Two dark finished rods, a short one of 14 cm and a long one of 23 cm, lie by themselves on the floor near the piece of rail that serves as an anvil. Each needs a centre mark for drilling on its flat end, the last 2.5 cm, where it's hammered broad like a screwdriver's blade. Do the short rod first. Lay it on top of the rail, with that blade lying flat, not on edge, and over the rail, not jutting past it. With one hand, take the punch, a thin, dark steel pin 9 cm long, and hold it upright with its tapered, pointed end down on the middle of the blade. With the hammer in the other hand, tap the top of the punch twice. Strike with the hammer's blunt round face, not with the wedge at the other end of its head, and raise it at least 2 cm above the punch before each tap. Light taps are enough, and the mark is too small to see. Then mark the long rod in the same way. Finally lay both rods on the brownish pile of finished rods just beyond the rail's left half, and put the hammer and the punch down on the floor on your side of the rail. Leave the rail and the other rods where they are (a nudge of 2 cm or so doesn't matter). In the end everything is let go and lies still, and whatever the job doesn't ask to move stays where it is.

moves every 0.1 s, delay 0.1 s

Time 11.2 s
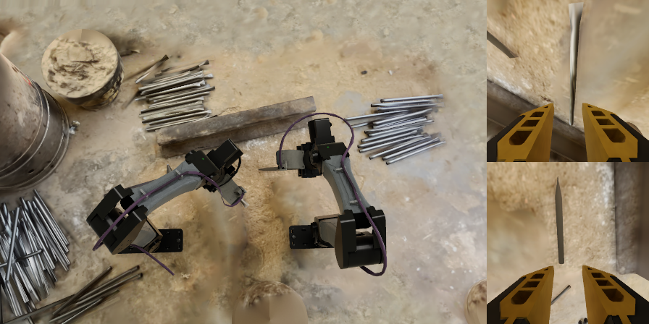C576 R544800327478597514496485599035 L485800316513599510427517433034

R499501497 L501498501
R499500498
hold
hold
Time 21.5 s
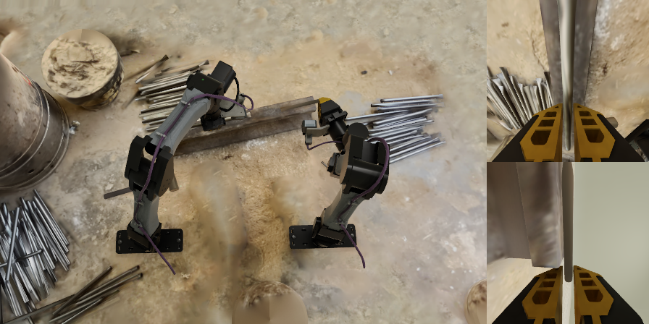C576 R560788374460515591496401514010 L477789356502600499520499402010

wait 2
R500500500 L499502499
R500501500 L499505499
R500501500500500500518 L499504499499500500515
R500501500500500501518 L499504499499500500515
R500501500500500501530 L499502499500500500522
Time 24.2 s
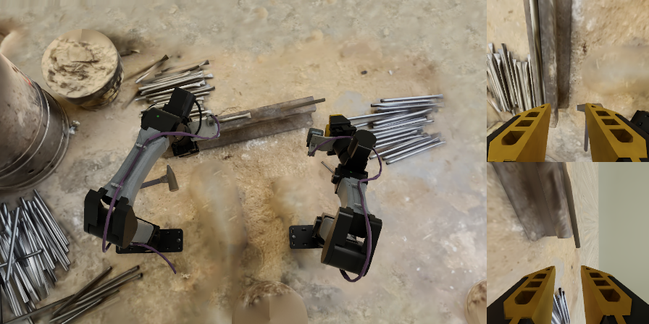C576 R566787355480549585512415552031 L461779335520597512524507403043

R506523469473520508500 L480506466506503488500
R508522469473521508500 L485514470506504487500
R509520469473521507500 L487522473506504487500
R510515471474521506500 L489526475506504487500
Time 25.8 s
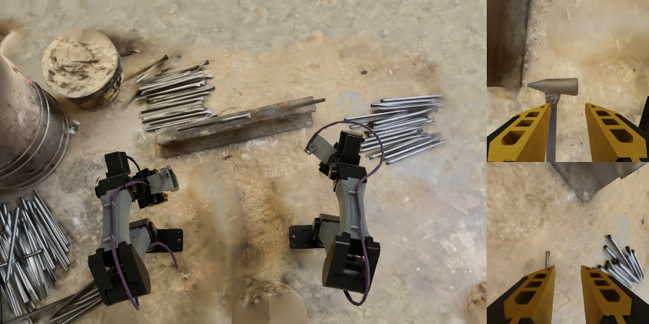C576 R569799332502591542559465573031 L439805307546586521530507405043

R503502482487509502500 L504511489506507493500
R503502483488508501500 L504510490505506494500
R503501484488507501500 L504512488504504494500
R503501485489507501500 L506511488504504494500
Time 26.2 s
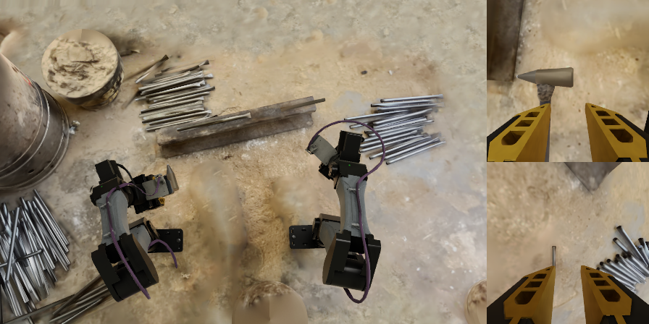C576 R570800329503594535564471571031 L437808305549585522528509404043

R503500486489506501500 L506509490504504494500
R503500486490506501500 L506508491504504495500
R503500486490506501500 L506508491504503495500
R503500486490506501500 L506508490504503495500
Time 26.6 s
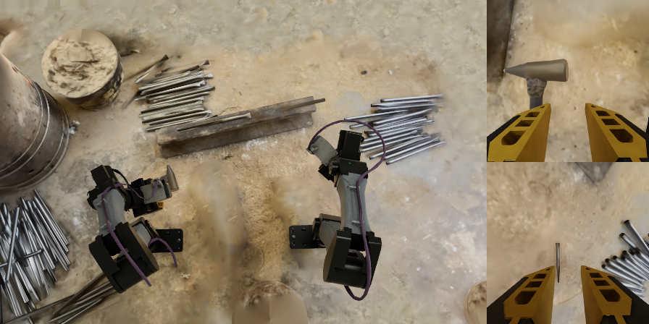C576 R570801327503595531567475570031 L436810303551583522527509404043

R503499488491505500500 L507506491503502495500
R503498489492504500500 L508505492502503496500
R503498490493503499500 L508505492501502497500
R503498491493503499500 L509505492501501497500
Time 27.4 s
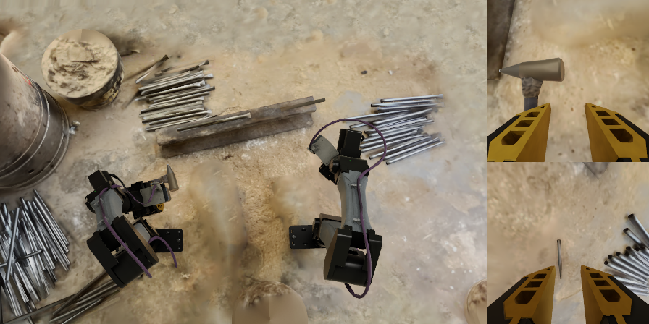C576 R570800326504596527569478569031 L436811303554580524526511404043

R500502492496501500500 L504503494
R500502495 L504503494
R500501498 L504503494
L504503494
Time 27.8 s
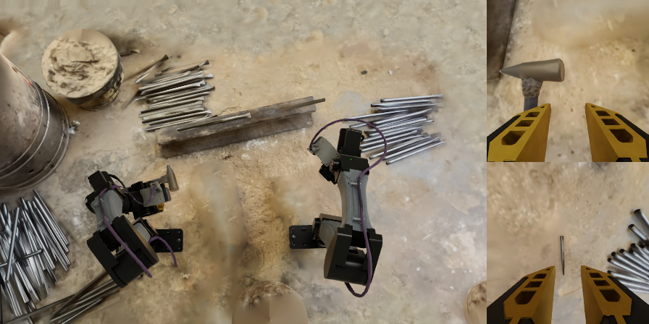C576 R570800324504597523570481569031 L436811303555580525526511404043

L504503494
L504503494
L504503494
L504503494
L504503494
L504500495
L504497495498501499500
L503488496497502499500
L502480498497502498500
L498472503496502497500
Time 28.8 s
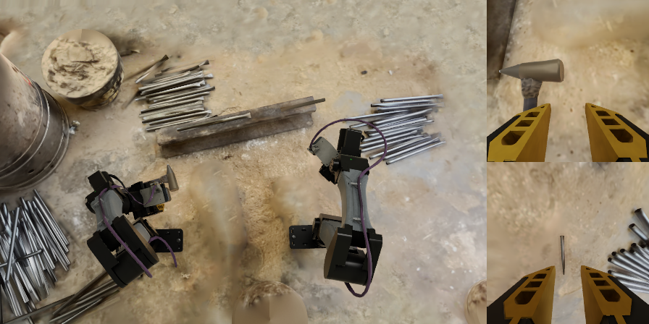C576 R570800324504597523570481569031 L436810303555580524526510404043

L495468507495502497500
L494473510493503496500
L496481509492503494500
L497487507492502495500
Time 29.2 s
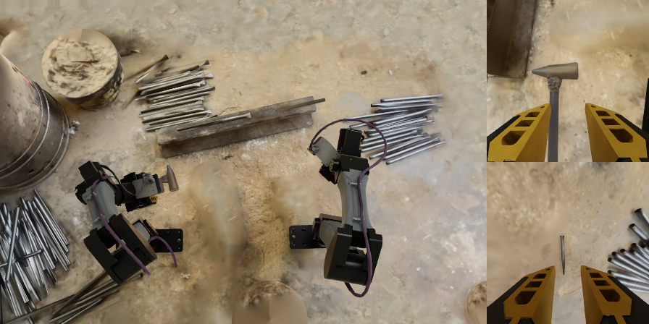C576 R570800324504597523570481569031 L432802309556580522526508404043

L499490505493503496500
L499490504495503497500
L500492503495502497500
L500493502495502497500
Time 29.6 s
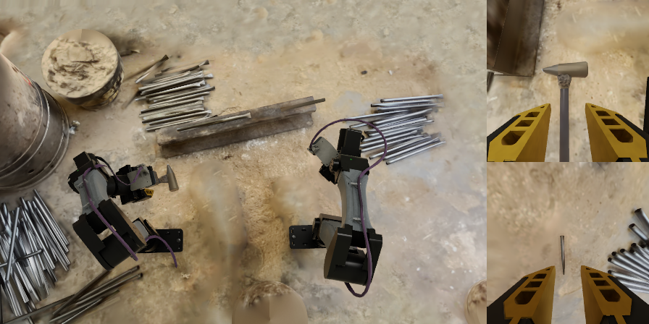C576 R570800324504597523570481569031 L430801312558579519525505403043

L501493502495502497500
L500493503495502497500
L500492502496502497500
L502493500496502498500
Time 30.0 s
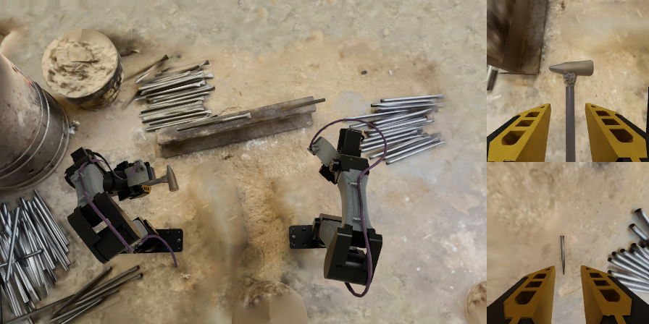C576 R570800324504597523570481569031 L428801314559579518525503403043

L504493497496502498500
L505494496496502498500
L506494496496502498500
L506494496496502498500
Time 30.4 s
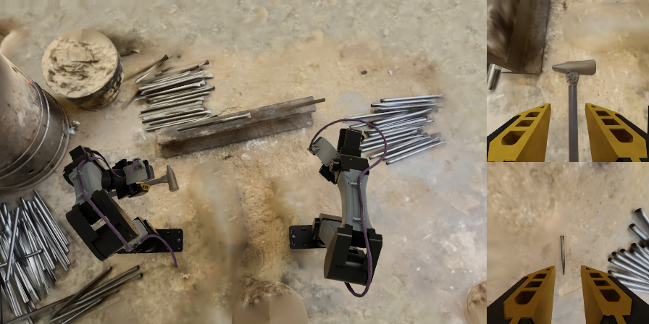C576 R570800324504597523570481569031 L428800315559578518525503403043

L505494495496502498500
L504496496497502498500
L503498496
L503499497
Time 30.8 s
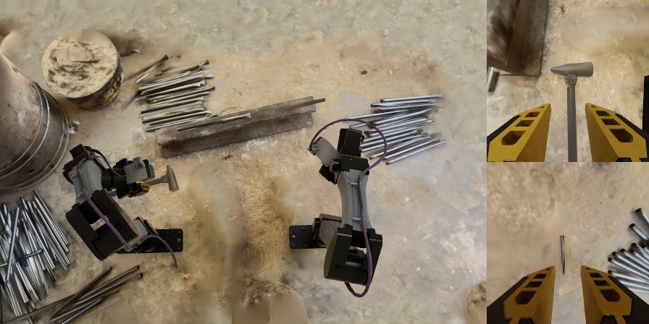C576 R570800324504597523570481569031 L429799314561578515524500403043

L501499498
hold
hold
hold
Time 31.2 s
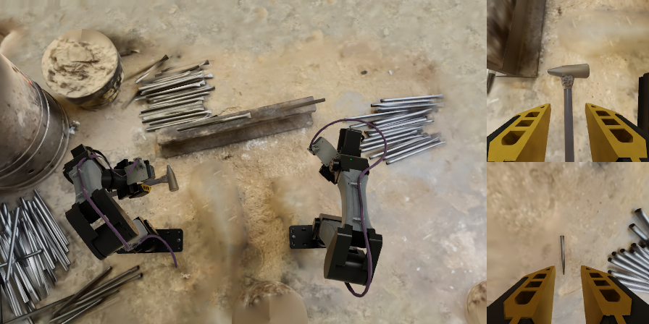C576 R570800324504597523570481569031 L429799313562578514523499403043

hold
R500512498492500502500 L499513500501498501500
R500524497484500503500 L499526499500497501500
R501527498481500503500 L499534499500497500500
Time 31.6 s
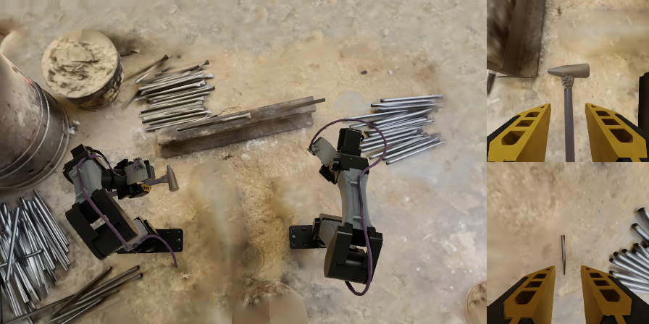C576 R570804323503599516570487570031 L429800313561578514523499403043

R502520504485500502500 L499536500500497500500
R503507512494500501500 L496528503502497502500
R503503514497500500500 L496521505504498503500
R503503511497500500500 L496516504503498503500
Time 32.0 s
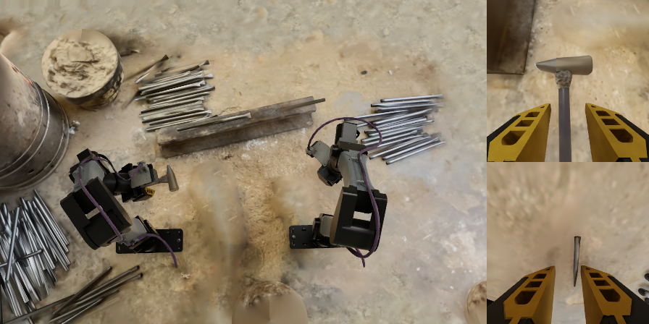C576 R570812321500600498570501571031 L430808313562577513523498403043

R502504510497500500500 L498515502502498502500
R502505509497500501500 L499513500
R502507507497500501500 L500512499
R502507506499500500492 L499510499500497500493
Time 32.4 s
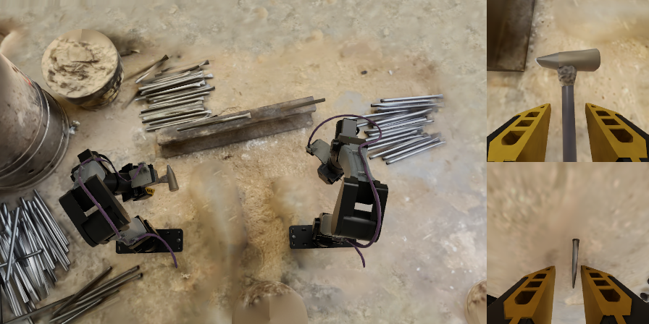C576 R570812321499600493570506571031 L429811313561578514523499403043

R502506506500500500492 L500508499500497500493
R502506505500500500473 L500507498500498500460
R500506505500500501477 L500506498500498500463
R498505502499500502493 L500506499501498500484
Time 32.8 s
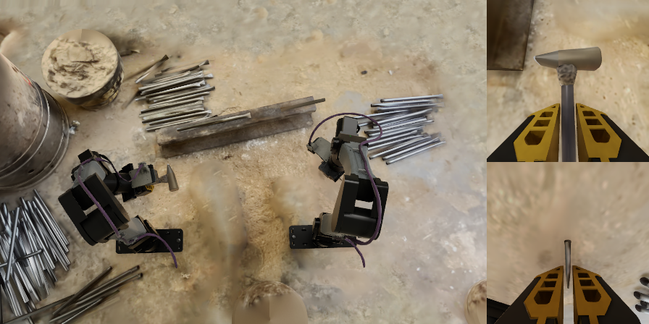C576 R571812323501600495571503571006 L429811313561578514523499403017

R498505501499500502495 L500506499501498500484
R498505501499500502495 L500506499501498501484
R498505501499500502495 L500506499
R498498501501500501495 L500501498
R498492502503500501495 L500495498
R498477501503500501495 L500481498
R498463501 L500466499
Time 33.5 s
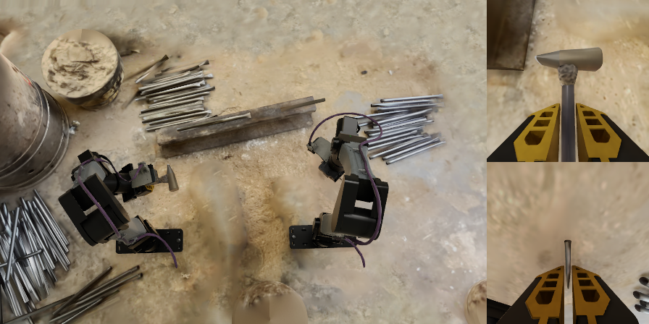C576 R571811323501600497571501571006 L429811313561578514524499403017

R497450500 L501450499
R497443502 L504436501501499496490
R497458498 L508445502501498493490
R496476493497500502495 L513460499500498491490
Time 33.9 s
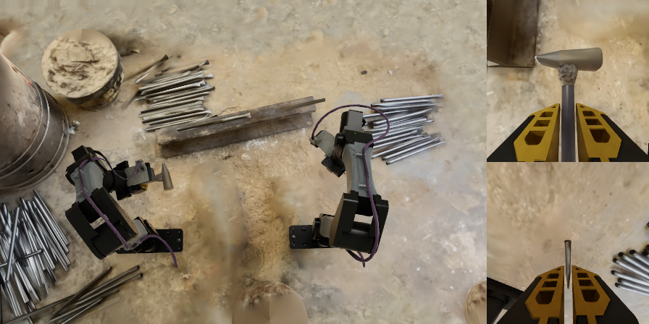C576 R572796326502600502571497571006 L425801314554583515523503403017

R495490490496500502495 L515474495499497490490
R496493493497500502495 L514478496500497491490
R497493497 L512479500501497492490
R497493499 L511479501502498492490
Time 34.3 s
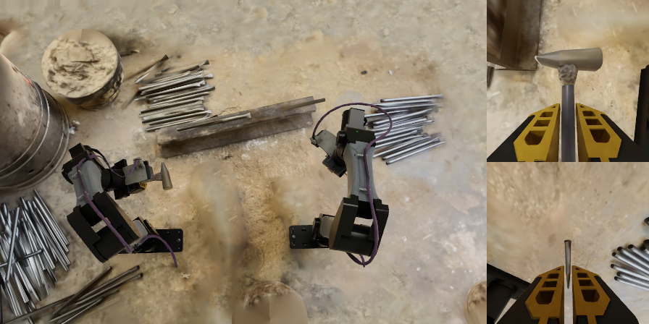C576 R571796323502600497571501570006 L426799313556582512523499403017

R497493502 L510481502502498493490
R498494503 L509484503503498493490
R498496503 L508488503502498494490
R498498501 L507492502501498495490
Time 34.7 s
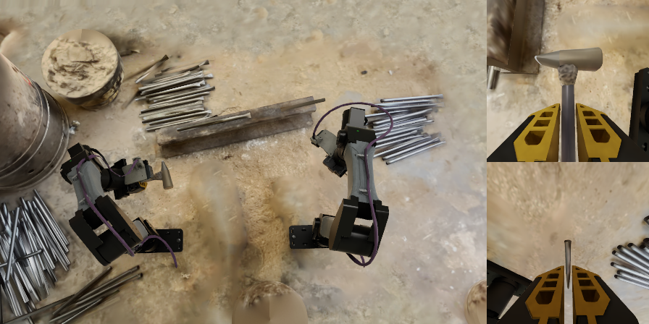C576 R571794323501600497571501570006 L428795313558580514523500403017

R498500501 L504496501501499496490
L501498502
L500500501
hold
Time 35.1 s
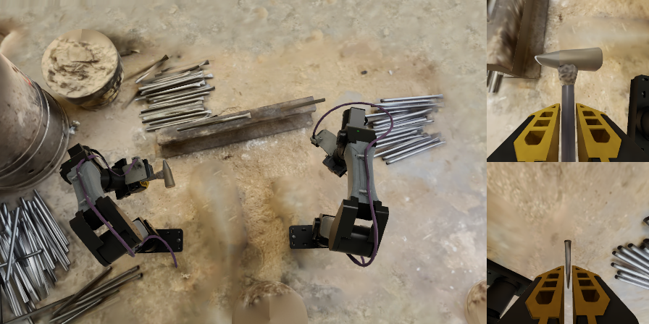C576 R571794323500600497571502570006 L429794313561578515525499403017

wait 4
R499499503502499501495 L502498503502501500490
R498498505503499502495 L505495505503502500490
R493494509507499506495 L513485511509504499490
R489491514511498509495 L519476517514506499490
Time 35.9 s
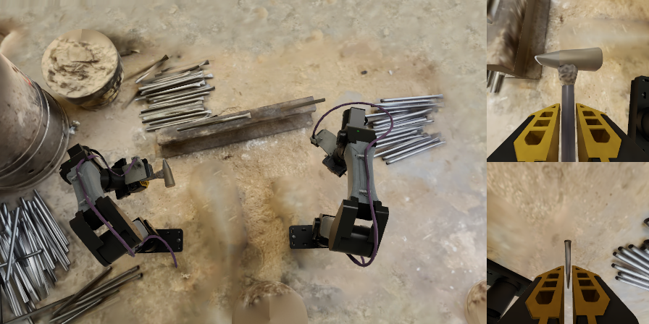C576 R570794324498600498571503570006 L430793313561577516524501403017

R486488519515498512495 L526467522518507498490
R486487523517497513495 L529463525520507496490
R488489522516497511495 L525468523517505495490
R487489523516496511495 L525468524517505495490
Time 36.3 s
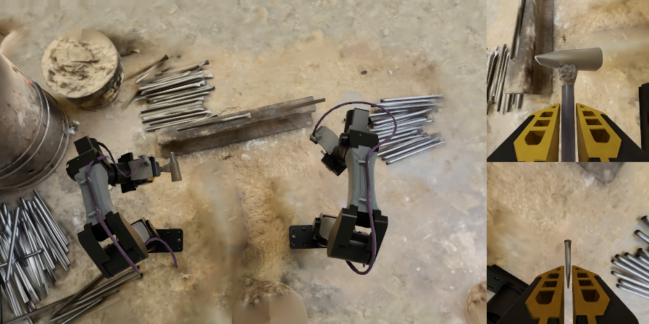C576 R566790326487599509571503570006 L438784318564573523515517403017

R486489524517496512495 L524467527519506496490
R487490522516497511495 L522467528519505497490
R487490523517497512495 L522464533523505496490
R485490523517496513495 L523461537526505496490
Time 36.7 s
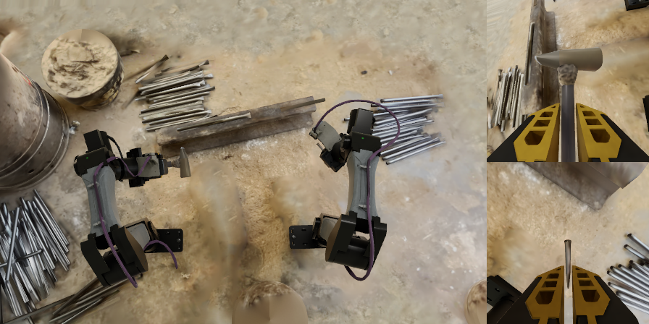C576 R562786331476595521570502572006 L445777321568569524509525404017

R487492520516497512495 L521462537526505497490
R485493520516496512495 L522457540528506496490
R484493519517496512495 L523453542530506496490
R486494518515497511495 L522455541530506496490
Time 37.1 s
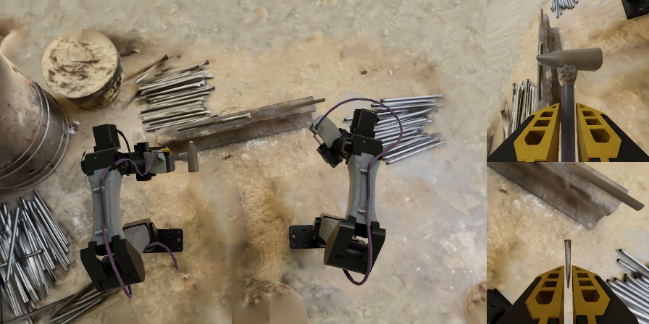C576 R558783336465588533568500573006 L452771325572564527504535406017

R486492520516497512495 L524450542532506496490
R486491521517498513495 L525446544534507495490
R487492520516498513495 L524446543534506495490
R486490520517498513495 L526441545537507494490
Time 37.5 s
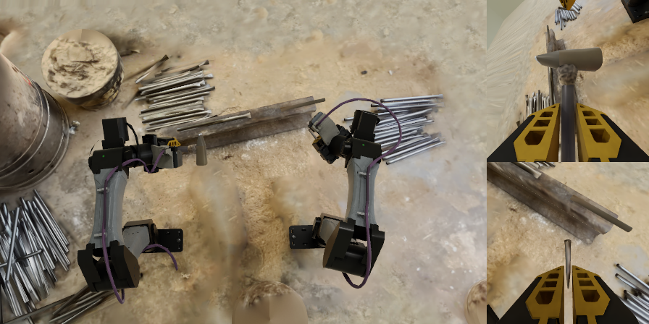C576 R554780340455579542567499574006 L459765330576558530500546411017

R485487522518498514495 L528438546538507494490
R489490518515499511495 L522443541535506495490
R491491516514499509495 L519445539533505495490
R489489517515498510495 L523447543535506494490
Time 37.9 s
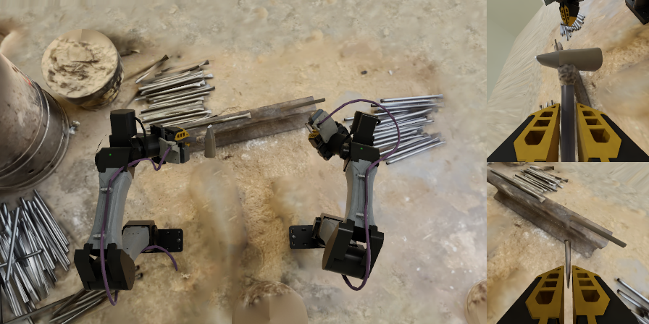C576 R551778344447569549567498574006 L465758335579552533497557418017

R486487519518498512495 L531446548539507494490
R488489516515498510495 L527449545536506495490
R491489514514498508496 L522449541535504494490
R488486516516497509495 L525449545537504494490
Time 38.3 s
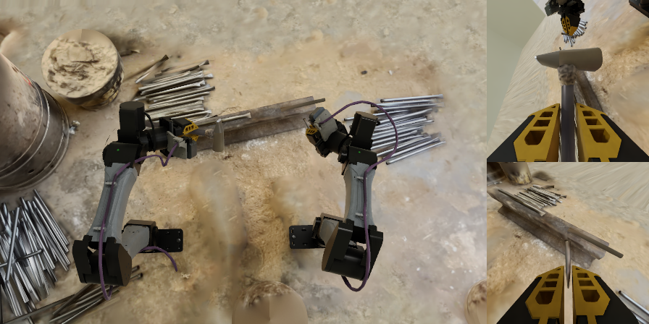C576 R548776347442559556568498574006 L471756339582547532493564424017

R485486518518497511495 L534450550541506493490
R486488514515497509495 L530452546539505493490
R489487513514497508495 L525450542538503493490
R488485515516497509495 L527447544541502492490
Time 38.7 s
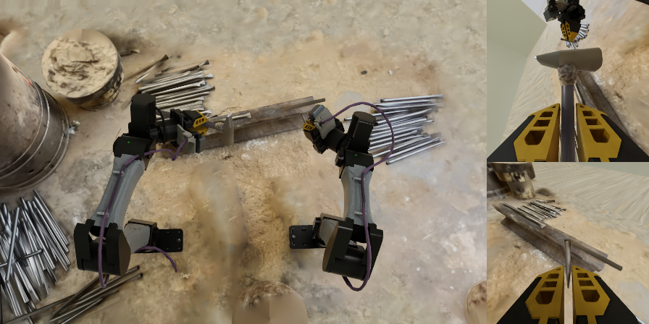C576 R545773351437548561568496574006 L478756345585542531490572431017

R485486516518497511495 L536448548544504491490
R487490513515497509495 L531451543540503492490
R490489512514497507495 L526449540539501491490
R489485514516497508495 L527442543542501490490
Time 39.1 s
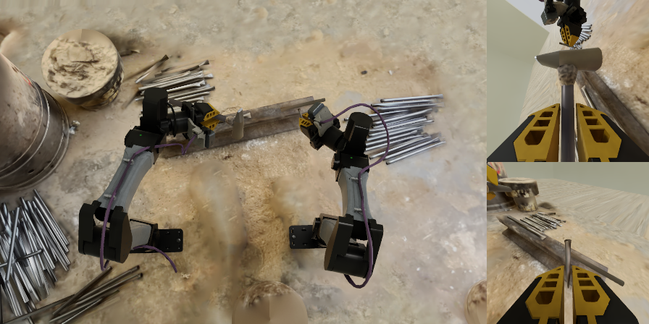C576 R543771354433536564568495574006 L485758351588538529487578439017

R490489511514497507495 L524440539541501490490
R487489511515497509495 L532440543543502490490
R491489508513498506495 L524438536541500490490
R493491505511498504495 L520434532540499490490
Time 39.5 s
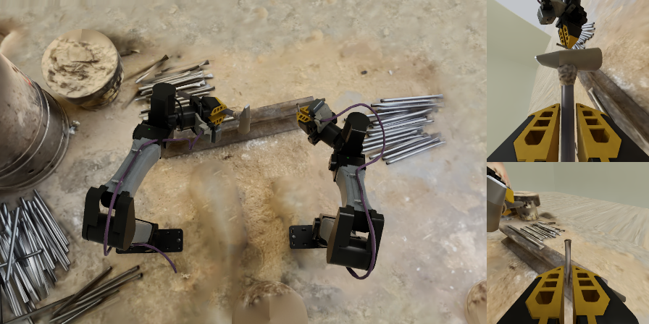C576 R540769358429526566567495574006 L491760356590534528486583446017

R496492503509499502495 L512433526537498490490
R495494503509499503495 L515434528538498490490
R490494506512498506495 L527435536542501489490
R491496505510498505495 L526437535541501489490
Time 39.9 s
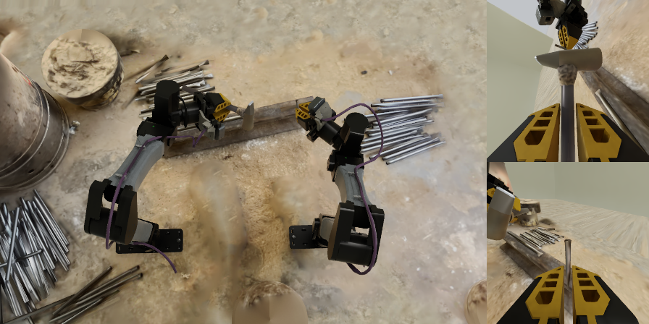C576 R539767359428519567567493574006 L493759359591531528486586450017

R489491507514498508495 L533437538545502488490
R492487505514499505495 L524435530542500488490
R494490502512499504495 L519432526540499488490
R497490498510500501495 L513430520538498488490
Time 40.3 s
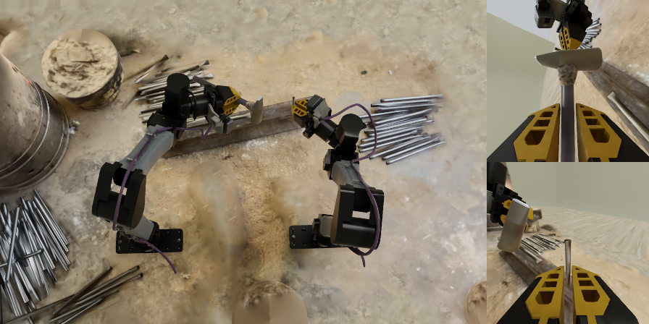C576 R536767362426511567566494575006 L499761364592528526485589457017

R499493498508500500495 L510430519536498489490
R496496499508500502495 L515432522538498488490
R492494503511500506495 L526433530542501487490
R489490508514499509496 L534438536545502486490
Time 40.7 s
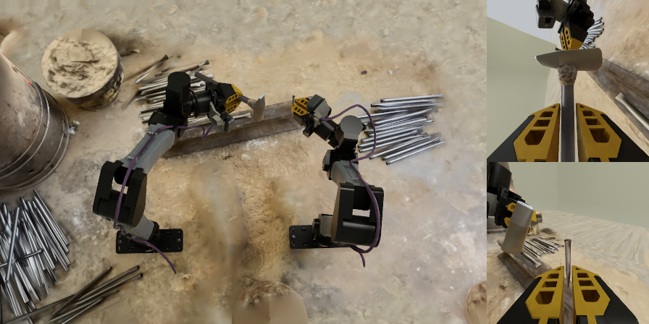C576 R535766362425507566566492575006 L501757366594524526487592464017

R492487507514500507495 L528444530541501487490
R496480505515502506495 L520446523538499488490
R499476503515503504495 L514442517536499488490
R500484503512503503496 L511438516535498488490
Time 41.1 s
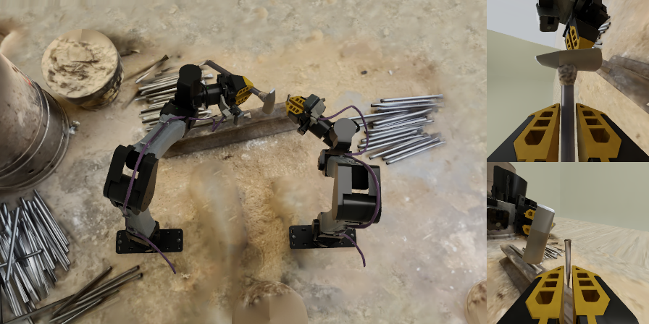C576 R532765364423498564564492577006 L508758371595520523486595473017

R502493504507504502495 L510438515534497487490
R503501505504504501495 L507441512532497488490
R503506505502505501495 L507444511530497488490
R503511505500505501496 L506446511529497489490
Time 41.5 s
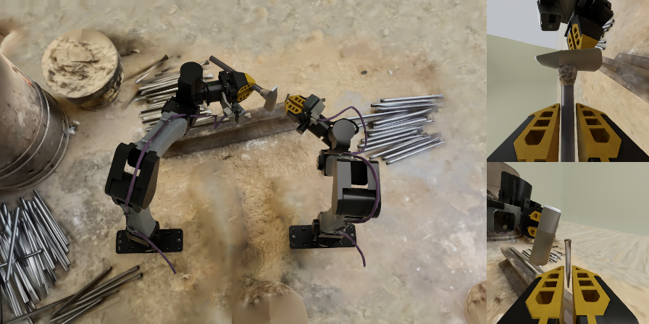C576 R532766364423496563563492577006 L509756372596518523487596477017

R504511505500505501496 L506446511529496489490
R504509504500505500496 L505447510529496489490
R504505503502504500495 L503451510527496489490
R504504503502504500495 L500456509525496490490
